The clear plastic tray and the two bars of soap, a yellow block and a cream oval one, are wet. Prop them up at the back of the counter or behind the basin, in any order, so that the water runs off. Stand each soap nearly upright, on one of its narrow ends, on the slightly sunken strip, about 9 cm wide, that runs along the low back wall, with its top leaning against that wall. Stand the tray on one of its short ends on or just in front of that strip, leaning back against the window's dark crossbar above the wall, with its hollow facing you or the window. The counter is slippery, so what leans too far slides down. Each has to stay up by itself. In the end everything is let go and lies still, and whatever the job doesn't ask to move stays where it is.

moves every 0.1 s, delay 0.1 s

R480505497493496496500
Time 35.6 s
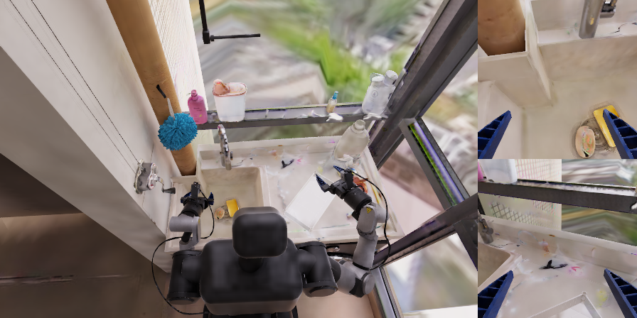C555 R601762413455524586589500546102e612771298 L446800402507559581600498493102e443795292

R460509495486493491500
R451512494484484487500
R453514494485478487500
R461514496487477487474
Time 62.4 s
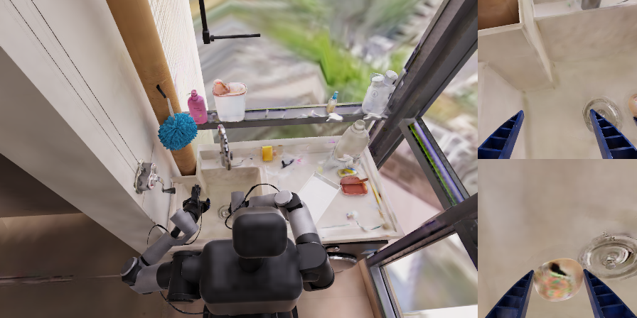C555 R496848400501596529403508476055e551746362 L444808399507568573600501490073e398768297

R522444505
R522445505e536469509
R522444505e535469505
R522451498
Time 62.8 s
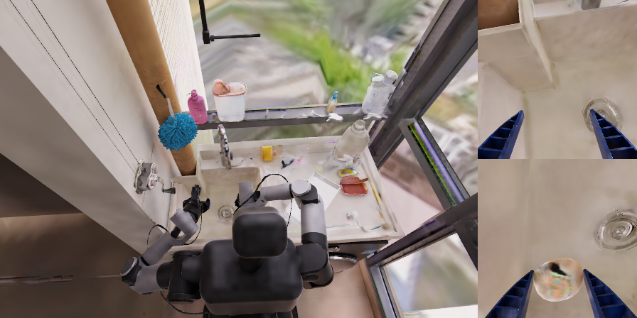C555 R507826401501596529403509476055e565733367 L444808399507568573600501490073e398768297

R522456494
R527465497497509500490
R532468505495518500490
R526477511494525500490e506475498
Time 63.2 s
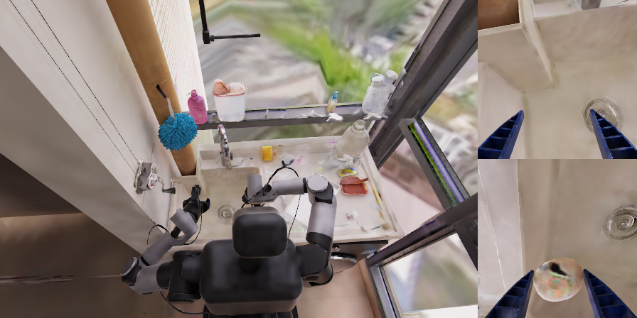C555 R517810398504597525402508484055e576723366 L444808399507568573600501490073e398768297

R520485512492528501490e496479500
R516489514492528501490
R514491514492529502490
R511494512492529504490
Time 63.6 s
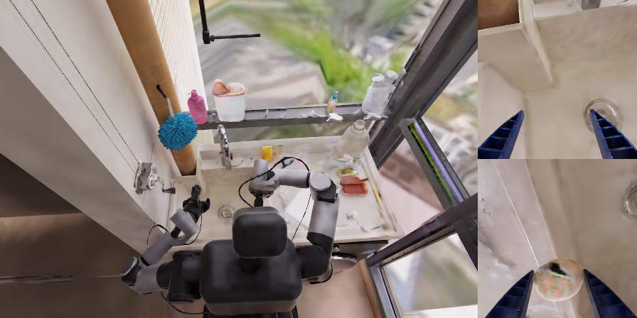C555 R526805402509599510403507523055e577717366 L444808399507568573600501490073e398768297

R511495511492529505490e496494500
R512496511492529505490e498494500
R514494516493529505490
R513496515493529507490
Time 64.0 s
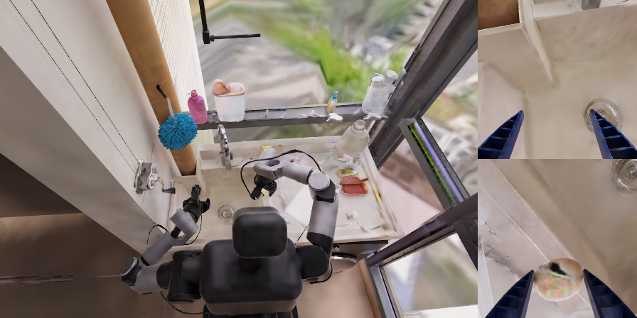C555 R531803405503600495420505559055e576716366 L444808399507568573600501490073e398768297

R513498514494530508490
R513498514495530509490
R512497515495529509490e513499497
R512498516496529510490e515499496
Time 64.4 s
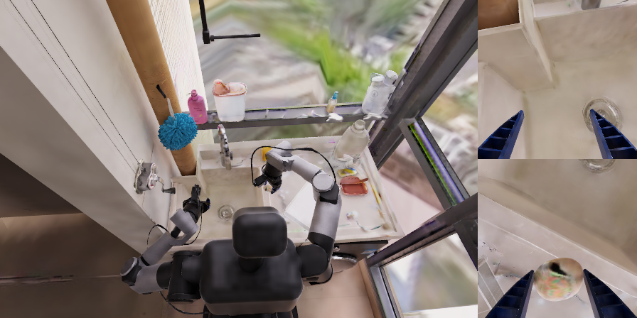C555 R535802410487598489451503587055e580718365 L444808399507568573600501490073e398768297

R515498518498529509490
R515499517498529510490
R513499517499529510490
R512499517501529510490
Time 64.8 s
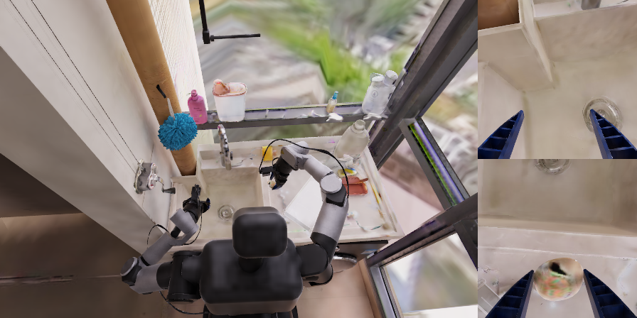C555 R541801417469595495491502600055e588718362 L444808399507568573600501490073e398768297

R511500516502528511490
R512500516502527511490
R513501517503528510490
R511500518505528509490
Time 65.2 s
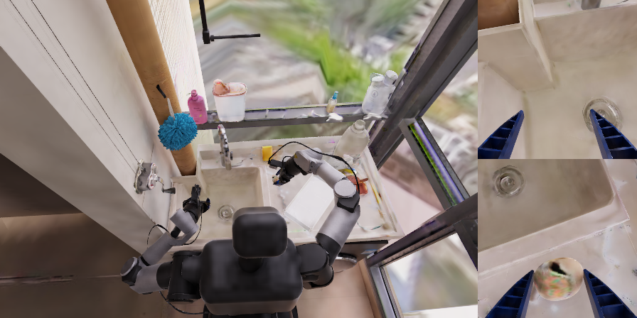C555 R546801425457589515533500595055e600719357 L444808399507568573600501490073e398768297

R511502516505527509490
R511502516506527508490
R512503516507528507490
R509502515507524505490e508495493
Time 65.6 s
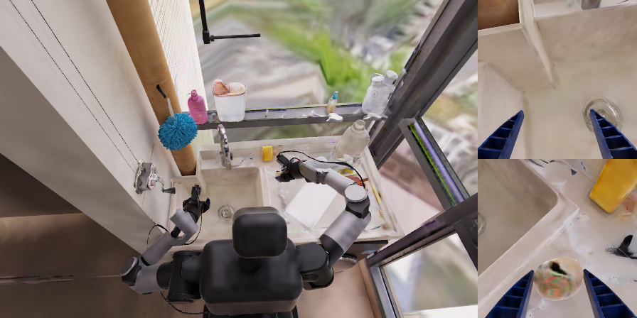C555 R551802433458581541569499572055e608717351 L444808399507568573600501490073e398768297

R503500508505514503490e504499496
R502500508504512503490
R503500508504512503490
R504500514508518504490
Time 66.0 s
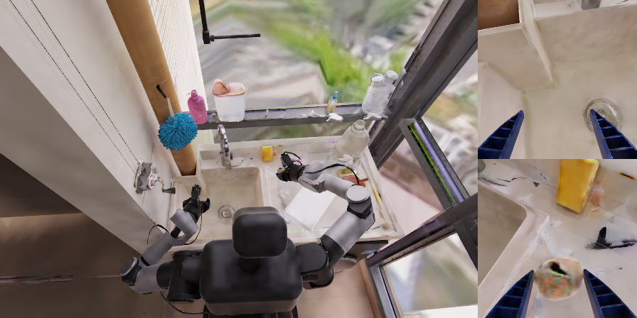C555 R555802438467576557585498552055e610716349 L444808399507568573600501490073e398768297

R505501519510524505490
R508504527514529505490e503567495
R507503534517531505490e493605488
R512505543517530506490e477607489
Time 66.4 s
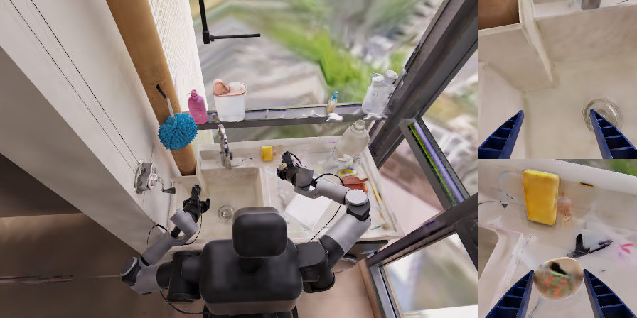C555 R557802445483566573596493529055e608728349 L444808399507568573600501490073e398768297

R522509551517530506490e460596491
R521516544510520505490e460560497
R507517534503507503490
R501506532
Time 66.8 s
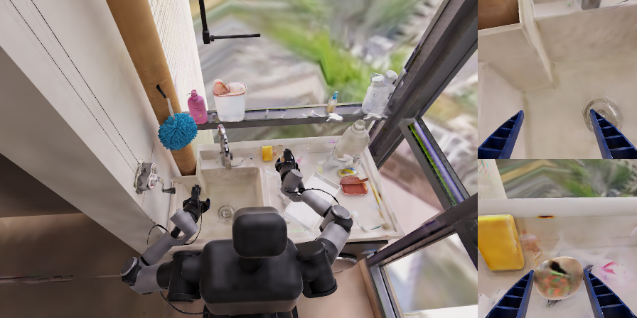C555 R562806462504550586600495499055e597757348 L444808399507568573600501490073e398768297

R499502528e472508509
R497501516e482508503
R499501505
hold
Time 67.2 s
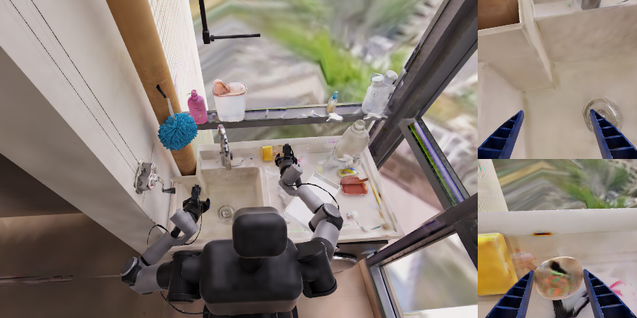C555 R563807471504549587600495498055e588759351 L444808399507568573600501490073e398768297

hold
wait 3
R498505508
R497512516
R497516519
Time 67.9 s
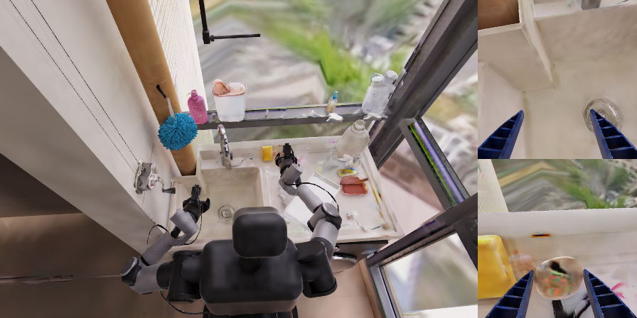C555 R563809473504549587600495498055e586759352 L444808399507568573600501490073e398768297

R498515519e467499509
R498512514e470499507
R499511510
R500508506
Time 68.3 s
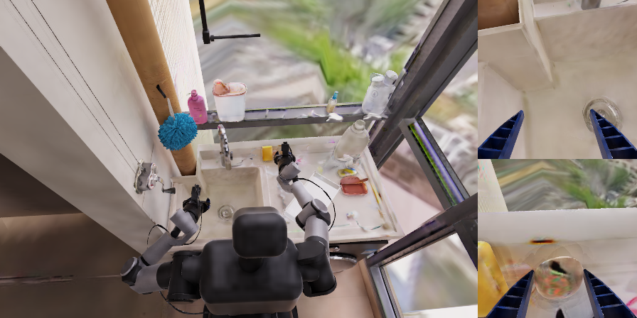C555 R562814480504549587600495498055e575758356 L444808399507568573600501490073e398768297

R500505504
R499502502
hold
hold
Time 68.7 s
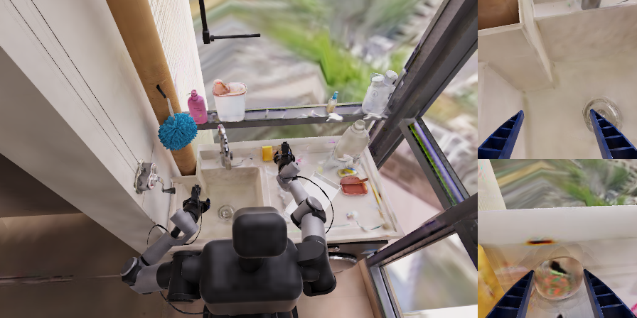C555 R562816482504549587600495498055e570757358 L444808399507568573600501490073e398768297

hold
hold
R500501499501499500516
R500500500501499500516
R502501499500500500514
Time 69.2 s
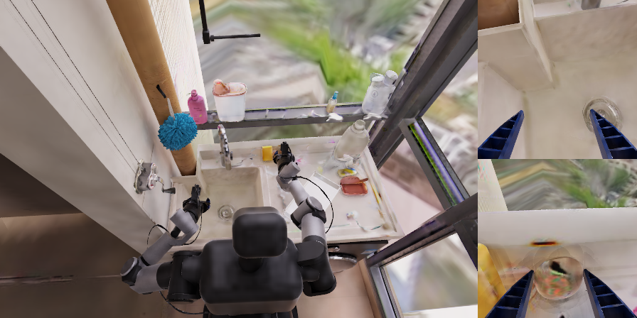C555 R561816482503549587600495499061e570757358 L444808399507568573600501490073e398768297

R502501500
hold
hold
hold
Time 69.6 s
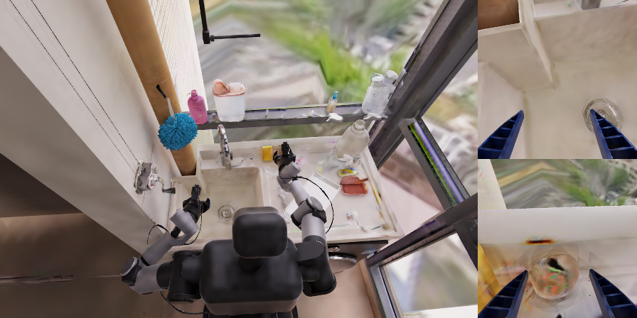C555 R562816481504549587600495498069e570757358 L444808399507568573600501490073e398768297

hold
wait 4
R501493487498500500500
R501486474496500500500
R502482467495501500500
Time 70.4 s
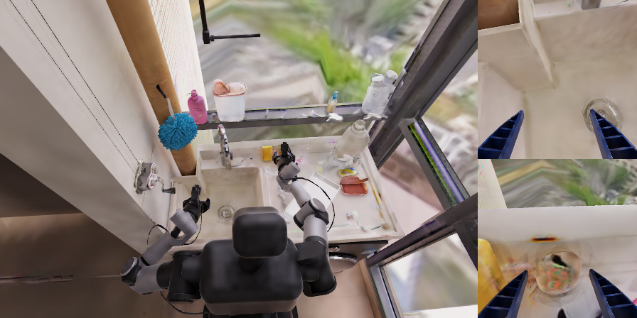C555 R561814478504551586600495498069e575758356 L444808399507568573600501490073e398768297

R502482466495501500500
R506481462489506501500
R513483457482512501500
R513480460479513502471
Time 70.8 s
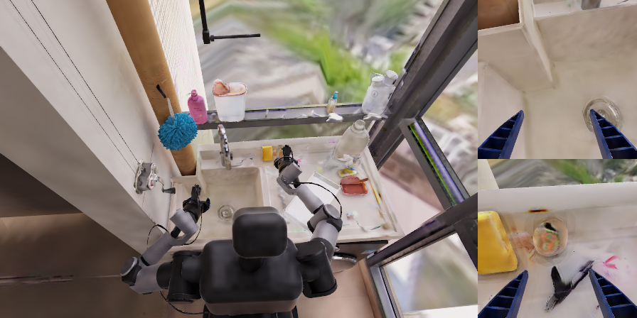C555 R563809462510563577599495491069e588759351 L444808399507568573600501490073e398768297

R513480464478514503471
R516481464479514504482e493481513
R516483463479514505500e508458516
R517488462478515507500
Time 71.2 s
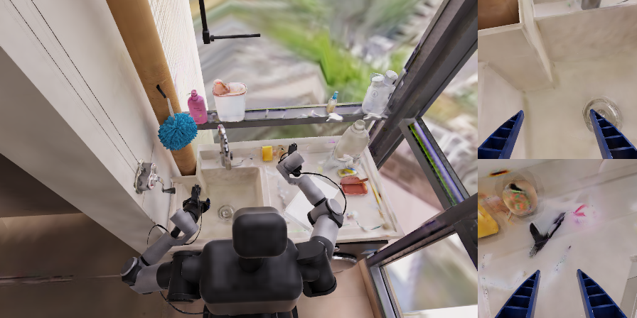C555 R567804445517586549596496473041e588750356 L444808399507568573600501490073e398768297

R529484466479515504500
R527486467479515505500
R525488468479515506500
R523492470480516508500
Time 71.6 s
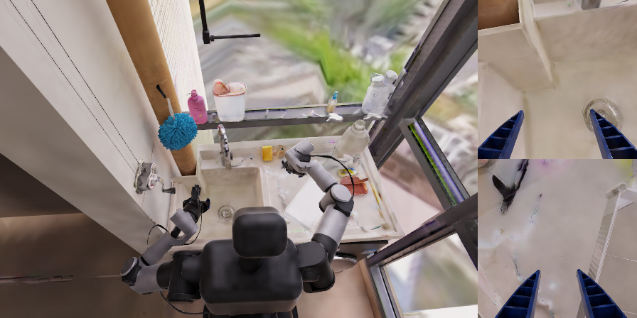C555 R573801428511598515590497456041e592730360 L444808399507568573600501490073e398768297

R522494473481516509500
R520502477484514508500
R519508482487512507500
R512508489493506503500
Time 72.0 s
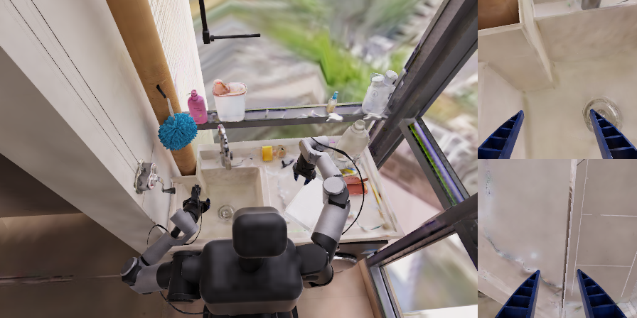C555 R578801416494599488580497440041e589720363 L444808399507568573600501490073e398768297

R512501500499502497500
R501498501
hold
hold
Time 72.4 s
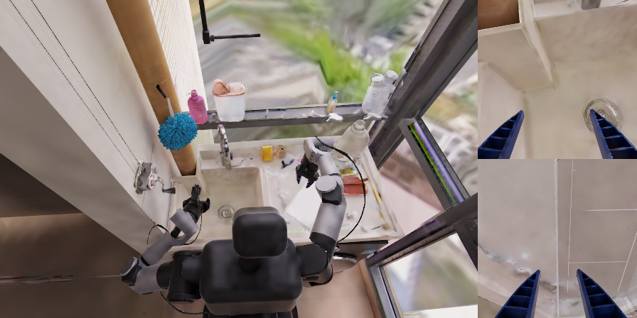C555 R581802414494599485578495437041e586721364 L444808399507568573600501490073e398768297

hold
R499514498
R498528496501500499500
R499536494
R499534494
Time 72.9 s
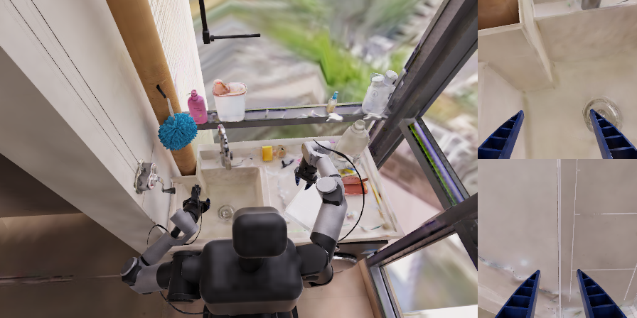C555 R580809414495599486577495437041e587723363 L444808399507568573600501490073e398768297

R500528496
R500521497500500499500
R500514498
R499510498
